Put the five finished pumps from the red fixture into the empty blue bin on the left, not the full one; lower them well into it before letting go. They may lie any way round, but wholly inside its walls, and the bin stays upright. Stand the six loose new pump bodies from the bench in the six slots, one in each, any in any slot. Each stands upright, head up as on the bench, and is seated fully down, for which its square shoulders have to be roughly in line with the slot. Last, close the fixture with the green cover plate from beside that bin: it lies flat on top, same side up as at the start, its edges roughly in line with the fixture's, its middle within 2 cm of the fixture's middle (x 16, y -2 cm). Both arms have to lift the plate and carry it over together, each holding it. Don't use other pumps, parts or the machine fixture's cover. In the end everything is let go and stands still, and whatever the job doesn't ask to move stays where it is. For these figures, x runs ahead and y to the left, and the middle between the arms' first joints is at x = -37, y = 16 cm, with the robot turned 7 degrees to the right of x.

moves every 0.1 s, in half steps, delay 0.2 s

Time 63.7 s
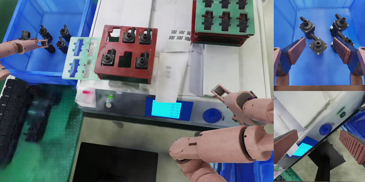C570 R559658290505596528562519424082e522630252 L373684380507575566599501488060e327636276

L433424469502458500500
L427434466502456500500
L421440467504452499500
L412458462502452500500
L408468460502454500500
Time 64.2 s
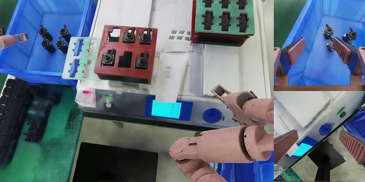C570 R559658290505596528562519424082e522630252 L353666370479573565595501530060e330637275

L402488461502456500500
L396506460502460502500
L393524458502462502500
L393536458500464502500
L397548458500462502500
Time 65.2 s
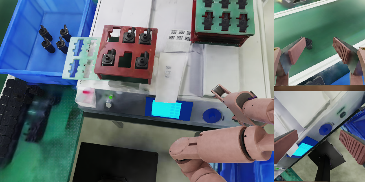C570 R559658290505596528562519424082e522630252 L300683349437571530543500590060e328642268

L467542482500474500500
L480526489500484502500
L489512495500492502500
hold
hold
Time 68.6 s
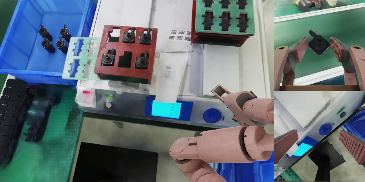C570 R559658290505596528562519424082e522630252 L299666349437571531544500590049e327638273

L603446516502546500490
L603448514502546500490
L605452514500546498490e511486519
L607454513500544498490e513482524
L611456513502542500490
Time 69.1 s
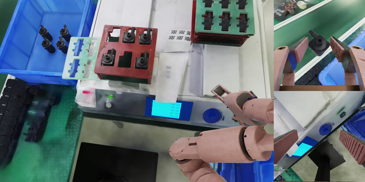C570 R559658290505596528562519424082e522630252 L330651353459571557581501558049e332637276

L615460510502542500490
L616464510500540500490
L620468510500538500490
L622472507502536500490
L624476505502536500490
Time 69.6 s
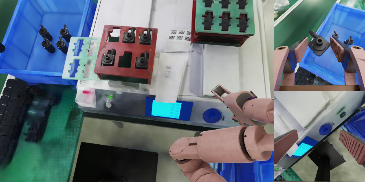C570 R559658290505596528562519424082e522630252 L362641356483571569597500524049e340632281

L624480503500534500490
L624482503500534498490
L625482501500534498490
L623480501502534500490
L621478501502536500490
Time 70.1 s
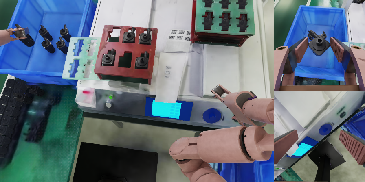C570 R559658290505596528562519424082e522630252 L396636357507570571600500490049e351625284

L619478500500536498490
L619476500500536498490
L619476500500536498490
L617474498499538496490
L617474496498538498490e521448521
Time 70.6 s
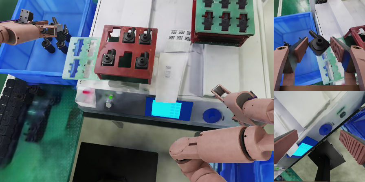C570 R559658290505596528562519424082e522630252 L430631356533570563589499455049e360615287

L615474498498538498490e525440521
L615470500499540496490
L605474498500534498490
L591478498500528498490
L564482497500520498490
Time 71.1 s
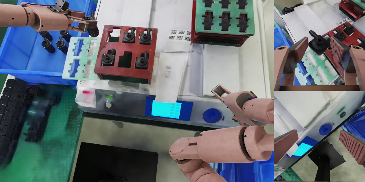C570 R559658290505596528562519424082e522630252 L458626356552571548570496429049e366603291

L538486499498512500490
L520492499500506500490
L506494501
hold
hold
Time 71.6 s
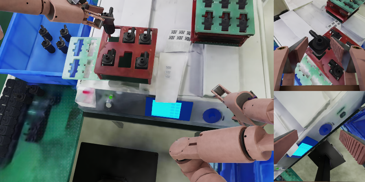C570 R559658290505596528562519424082e522630252 L468623355558570541562495421049e371594291

hold
L502508498
L502520498500502498490
L502534498
L502544498
L502552498
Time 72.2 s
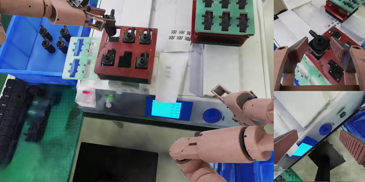C570 R559658290505596528562519424082e522630252 L469627355559570541561495421049e370597290

L500556500
L498554500
L498552498
L500540498
L500530498
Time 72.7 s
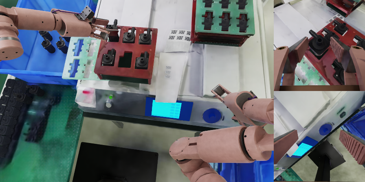C570 R559658290505596528562519424082e522630252 L469640355559570541561495421049e369605289

L500522500
L500516500
L500508500
hold
hold
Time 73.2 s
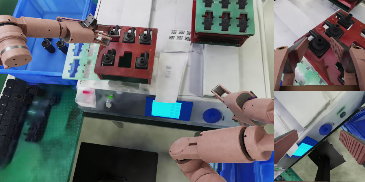C570 R559658290505596528562519424082e522630252 L469646355559570541561494421049e368608287

hold
L500500500500500498514
L500498500500500498513
L498500500500500500511
hold
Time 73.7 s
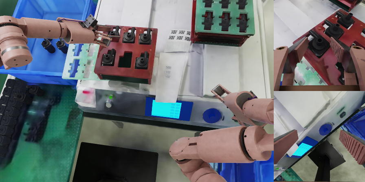C570 R559658290505596528562519424082e522630252 L469646355559570540561494421058e368608287

hold
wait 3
L495484497
L493466495
L487454482500500502500
L481442466
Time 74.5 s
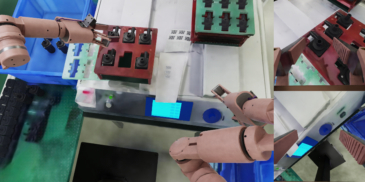C570 R559658290505596528562519424082e522630252 L468643354559570541561495421060e368609287

L478458430501502506500
L476478398501502510500
L483496403501502508500
L488504417501504506500
L498518454
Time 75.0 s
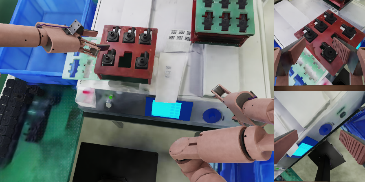C570 R559658290505596528562519424082e522630252 L462634333555573541560500420060e367612286

L508528487
L506518497
L502504500
hold
hold
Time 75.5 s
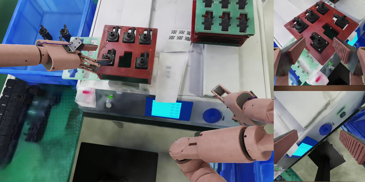C570 R559658290505596528562519424082e522630252 L463638329554574540559500419060e368615284

hold
L506512503498498502500
L513524506
L513524506
L509526507500498500500
L507524505
L506520503
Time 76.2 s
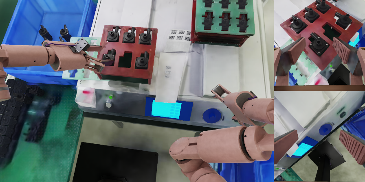C570 R559658290505596528562519424082e522630252 L465643331553574541561500420060e369615283

L505514503
L502510502
L502508500
L502506500e497494506
L500504502500500500460e497492508
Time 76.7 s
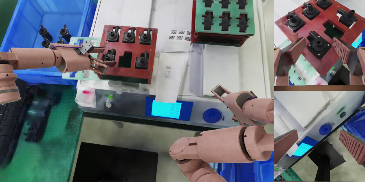C570 R559658290505596528562519424082e522630252 L467646331553574541561500421060e369616282

L498502502500500502460
L500500500500500500460
L500498500500500500460
L500500500500500500460
hold
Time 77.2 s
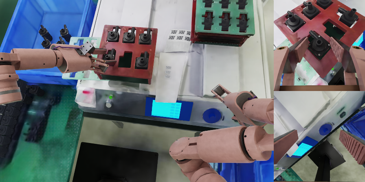C570 R559658290505596528562519424082e522630252 L467647332553575541561500421049e369615283

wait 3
L500484500
L500468500
L500440500
L500416500
L498410502500498500490
L491412505
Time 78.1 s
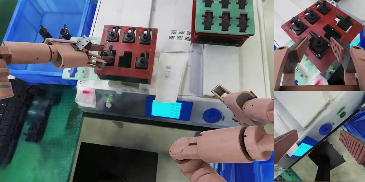C570 R559658290505596528562519424082e522630252 L466635332552575541561500421049e370611285

L458442516502492498490
L425472527502484498490
L400506534500478500490
L384526538500476500490
L382544541500476500490
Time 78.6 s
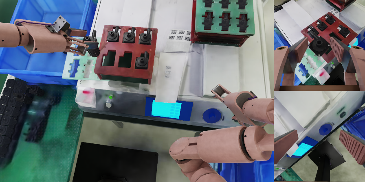C570 R559658290505596528562519424082e522630252 L451623336548574547570500428049e366607289

L387552542500474500490
L391564541498476500490
L397572541498478500490
L401584540498478502490
L407592541500480502490
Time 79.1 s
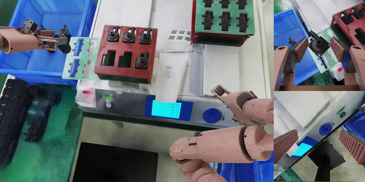C570 R559658290505596528562519424082e522630252 L418640349534575557585500448049e347623286

L417602540500482500490
L422610537498482500490
L428616536498482502490
L436622533498484502490
L455618522498490500490
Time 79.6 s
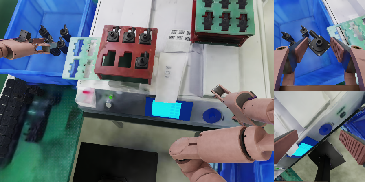C570 R559658290505596528562519424082e522630252 L399664359526574562592500462049e332635278

L467614513498494500490
L482590504
L494566499
L500540498
L500526498
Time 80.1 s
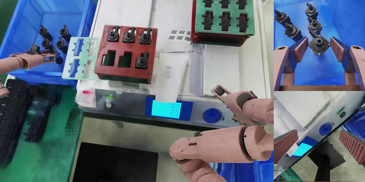C570 R559658290505596528562519424082e522630252 L392691363522575563594500467049e326642269

L498514500
hold
hold
hold
L500498500500500500514
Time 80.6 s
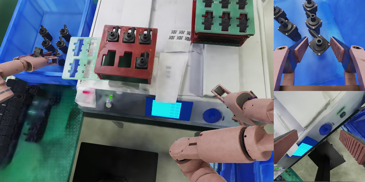C570 R559658290505596528562519424082e522630252 L392694363522575563594500467049e326642268

L500498500500500500513
L500500500500500500511
hold
hold
hold
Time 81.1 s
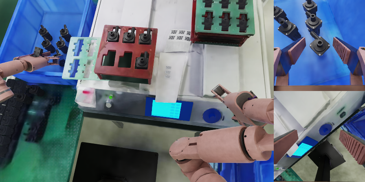C570 R559658290505596528562519424082e522630252 L392694363522575563594500467060e326642268

L499484496
L497466492
L493438479500496500500
L489414465
L484406442500488500500
L477406422498480500500
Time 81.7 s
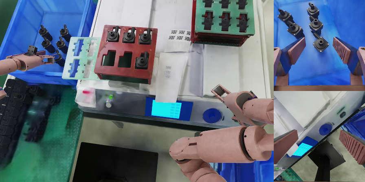C570 R559658290505596528562519424082e522630252 L389678357518575563596501471060e328643267

L471428407498478498500
L457452397500476498500
L449488394498474498500
L445516397498472498500
L451554420500470500500
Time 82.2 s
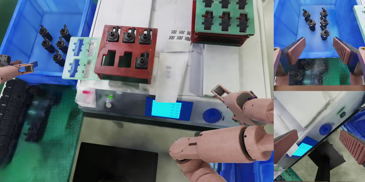C570 R559658290505596528562519424082e522630252 L376665331502576565600501496060e332647258

L456586442498470500500
L465596468496472501500
L477596491498474500500
L484568498500484502500e500508460
L490544501498492502500e507504475
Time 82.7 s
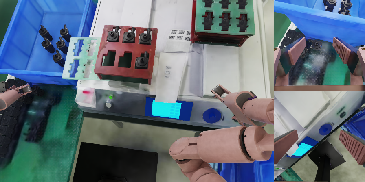C570 R559658290505596528562519424082e522630252 L368685321487576563598499521060e330653244

L496522501
L498504500
hold
hold
L499518506500498500500
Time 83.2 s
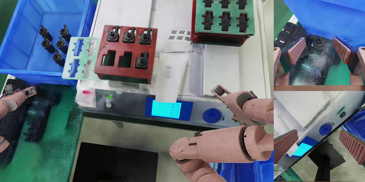C570 R559658290505596528562519424082e522630252 L366691322484576563597500525060e330654239

L498534512
L496540517500498500500
L497544519500496500500
L494536513
L495526509
L497514506
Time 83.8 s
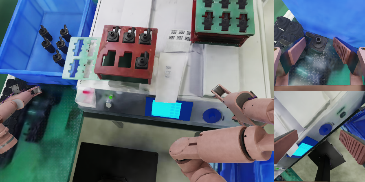C570 R559658290505596528562519424082e522630252 L366701325483576562596500527060e329654239

L497508505
L498504502500500500460
L500500500500500500460
L500500500500500500460
L500500500500500500460
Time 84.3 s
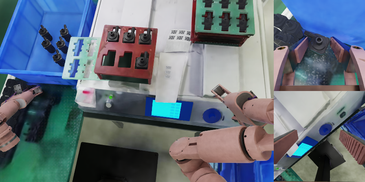C570 R559658290505596528562519424082e522630252 L365703326482577562596500527047e328654240

L500500500500500500460
L500500500500500500460
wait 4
L504484497
L507468493
L514438488
